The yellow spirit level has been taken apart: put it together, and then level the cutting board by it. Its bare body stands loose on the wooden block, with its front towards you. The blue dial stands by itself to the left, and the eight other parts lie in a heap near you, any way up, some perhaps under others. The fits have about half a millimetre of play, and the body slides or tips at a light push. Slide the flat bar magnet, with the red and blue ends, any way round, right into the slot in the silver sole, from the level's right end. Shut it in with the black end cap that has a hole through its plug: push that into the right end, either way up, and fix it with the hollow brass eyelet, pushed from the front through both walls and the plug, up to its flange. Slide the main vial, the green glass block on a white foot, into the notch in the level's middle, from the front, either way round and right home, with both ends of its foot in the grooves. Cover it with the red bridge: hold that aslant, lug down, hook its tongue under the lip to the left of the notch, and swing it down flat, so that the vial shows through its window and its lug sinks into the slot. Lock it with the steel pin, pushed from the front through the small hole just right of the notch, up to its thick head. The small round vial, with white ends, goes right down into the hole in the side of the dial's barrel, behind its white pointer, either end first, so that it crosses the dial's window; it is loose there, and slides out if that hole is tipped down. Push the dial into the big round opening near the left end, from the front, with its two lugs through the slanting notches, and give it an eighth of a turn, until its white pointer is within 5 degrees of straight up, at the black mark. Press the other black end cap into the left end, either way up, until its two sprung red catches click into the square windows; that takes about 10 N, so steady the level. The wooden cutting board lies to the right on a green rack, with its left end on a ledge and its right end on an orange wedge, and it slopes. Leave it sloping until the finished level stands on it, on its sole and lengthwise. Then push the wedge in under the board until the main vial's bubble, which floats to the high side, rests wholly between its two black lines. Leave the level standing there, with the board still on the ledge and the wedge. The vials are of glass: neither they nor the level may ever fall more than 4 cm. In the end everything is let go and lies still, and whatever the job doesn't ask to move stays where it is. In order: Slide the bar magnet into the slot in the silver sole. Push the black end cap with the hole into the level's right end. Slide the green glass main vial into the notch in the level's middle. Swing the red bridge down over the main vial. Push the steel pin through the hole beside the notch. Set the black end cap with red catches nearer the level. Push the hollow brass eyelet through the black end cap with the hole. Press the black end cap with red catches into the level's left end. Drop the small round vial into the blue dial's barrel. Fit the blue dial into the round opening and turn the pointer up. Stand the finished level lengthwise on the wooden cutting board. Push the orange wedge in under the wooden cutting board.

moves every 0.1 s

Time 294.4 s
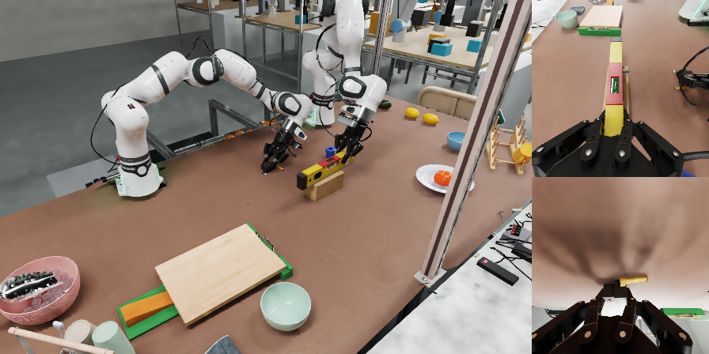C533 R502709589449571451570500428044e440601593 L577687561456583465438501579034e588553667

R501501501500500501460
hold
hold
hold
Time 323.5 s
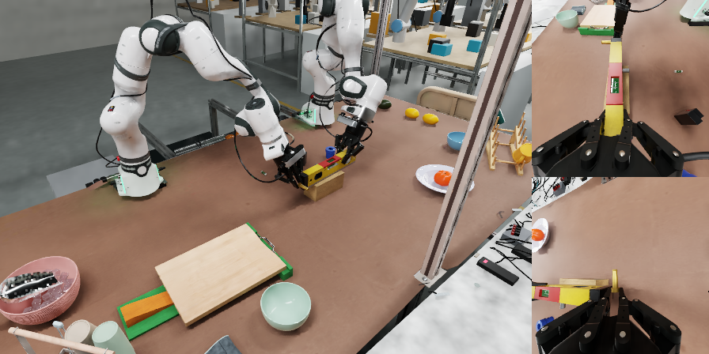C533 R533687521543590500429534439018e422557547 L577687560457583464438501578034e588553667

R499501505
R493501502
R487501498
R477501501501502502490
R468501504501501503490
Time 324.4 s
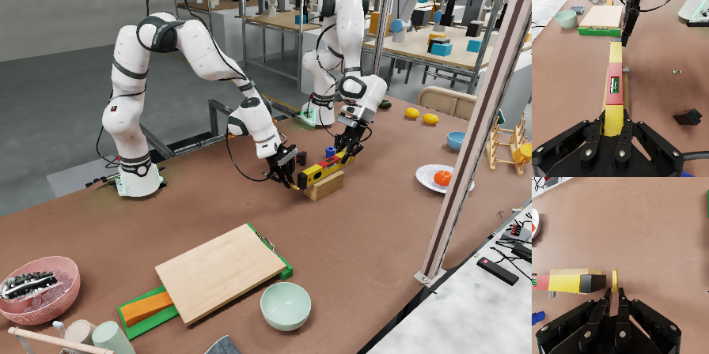C533 R525690524539592498428529437018e420555550 L577687561456583465438501579034e588553667

R463491537497502505490
R476493537495503508490
R488494539493503511490
R500496535493503512490
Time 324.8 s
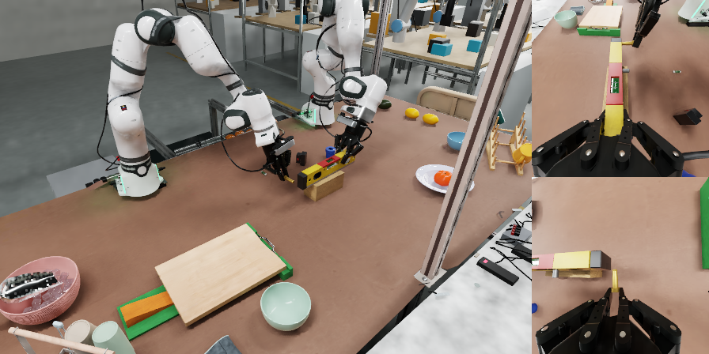C533 R520688537531595491426518435018e415553559 L577687561456583465438501579034e588553667

R510497527492503511490
R516500516492503510490
R517503507493504508490e515514521
R516504502494504506490e515514516
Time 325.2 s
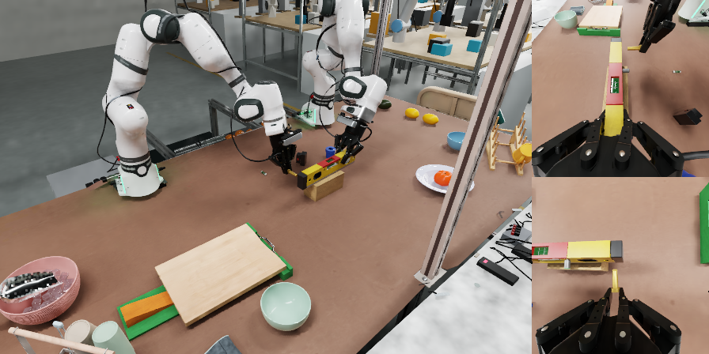C533 R524687544522596485425507434018e416555566 L577687561456583465438501579034e588553667

R513504500495504505490
R509502501496503504490
R507501502497503504490
R506500503497503503490
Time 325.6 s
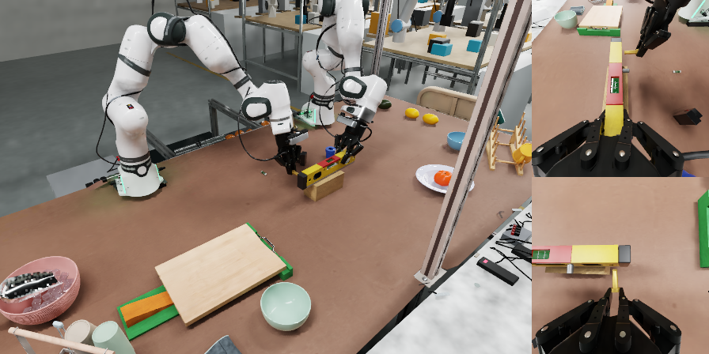C533 R528688544519596482425502434018e420558568 L577687561456583465438501579034e588553667

R504500503498504503490
R503500503499504502490
R503500503499503502490
R501500502499503501490
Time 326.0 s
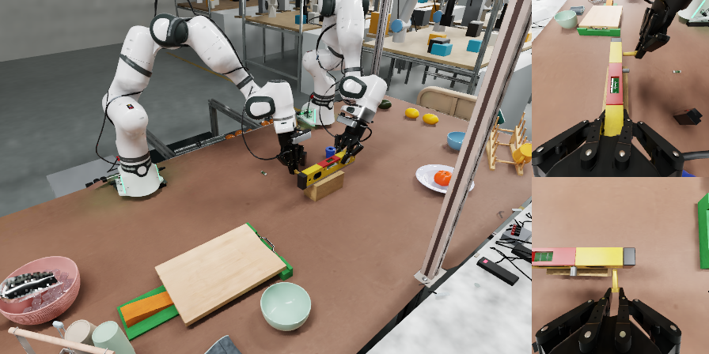C533 R530688545518596481425501434018e421559569 L577687561456583465438501579034e588553667

R499500502500503501490
R498500502500503501490
R497500502500504501490
R497500502500504501490
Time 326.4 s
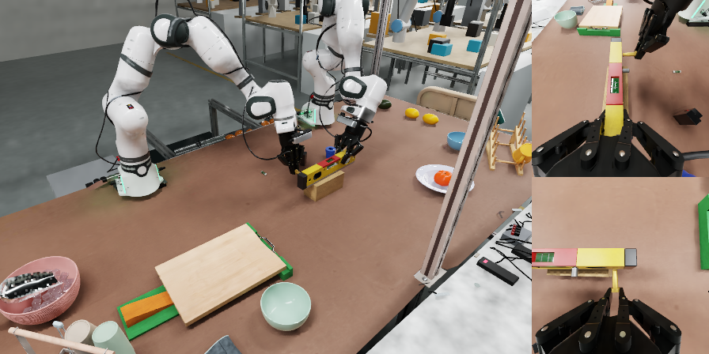C533 R531688545518596480425501434018e422560570 L577687561456583465439501579034e588553667

R496500502500504501490
R497500502
R498499501
hold
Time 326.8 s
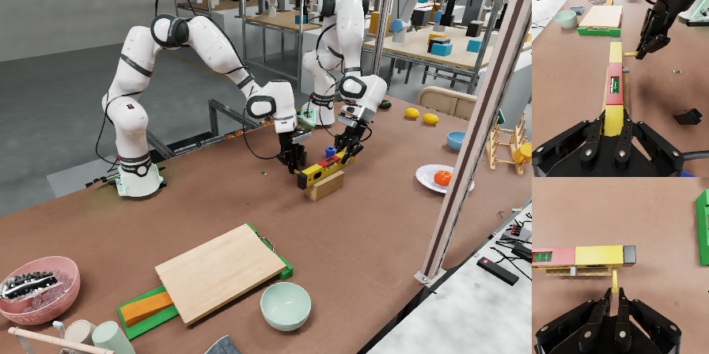C533 R530688546517597480423500436018e422560570 L577687561456583465439501579034e588553667

hold
R499499498
R500500498
hold
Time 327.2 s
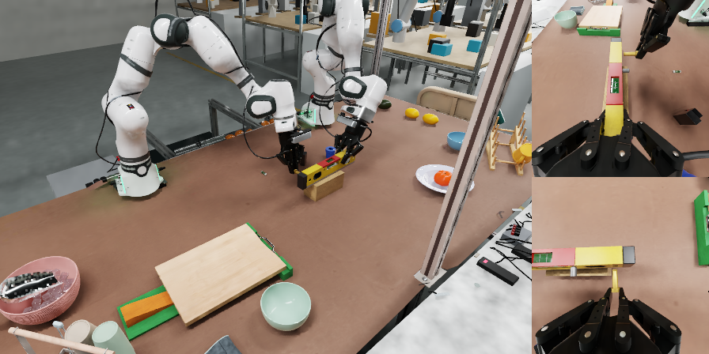C533 R530688545517596480423500437018e421560570 L577687561456583465439501579034e588553667

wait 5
R500499499
R501499499
R502500497
R503500496
R504500495
R506500494
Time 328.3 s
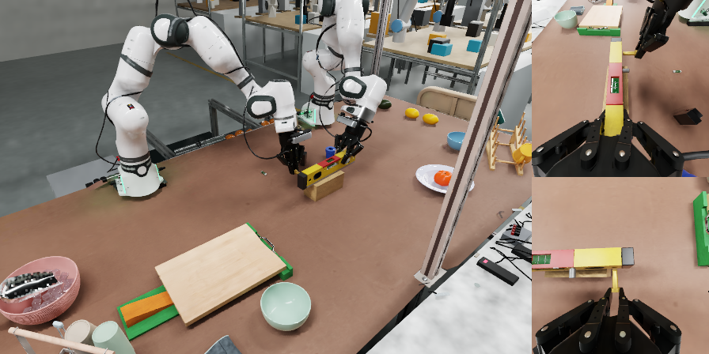C533 R530688545517596479422500437018e422560570 L577687561456583465439501579034e588553667

R506501493
R506501493
R505502493
R505502495
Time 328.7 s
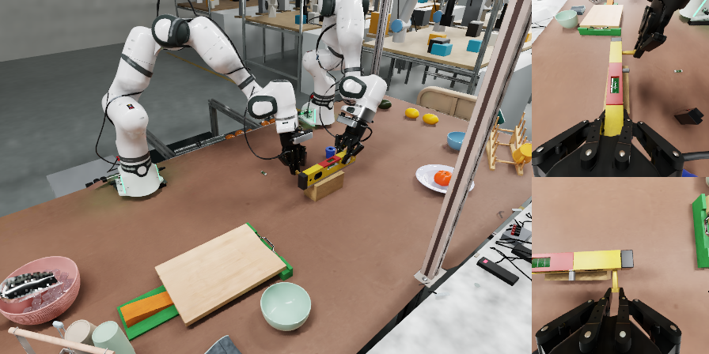C533 R531688543517596479422500437018e422560570 L577687560457583464438502579034e588553667

R504502496
R504501496
R503501496
R503501496
R503501496
R503501496
R503501496
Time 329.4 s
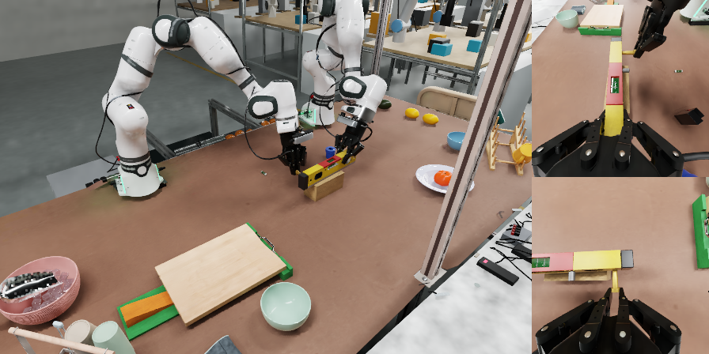C533 R531688543517596479422499437018e423560570 L578687560457583464438501578034e588553667

R503501497
R503501497 L498500501
R502501498 L498500501
R502501499 L497500501
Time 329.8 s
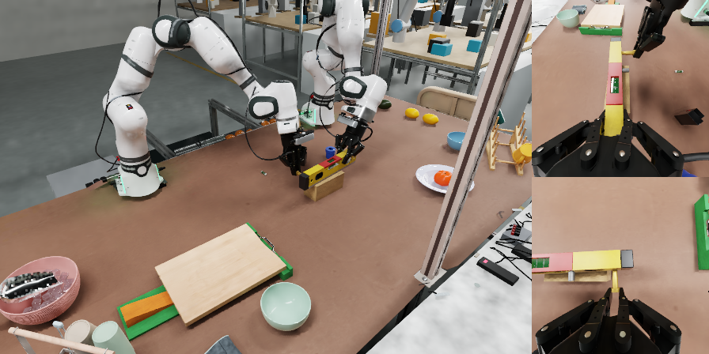C533 R532688542516597480423500436018e423561569 L578687560457583464437501578034e588553667

L497500501
L497500501
L497500501
L497500501
L497500501
L497500501
L497500501
R500500501 L497500501
R500500502 L497500501
